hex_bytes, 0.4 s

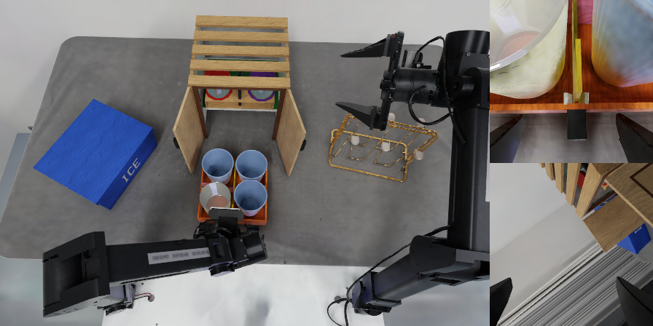R 187 461 368, -90 30 33, 5 80 -60, 86. L -33 829 176, 2 83 55, 100 0 -4, 75. Camera 855, 1 92 40, 100 -1 0

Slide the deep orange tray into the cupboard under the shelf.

8008008008008008000C29027DB8B47BA844865294
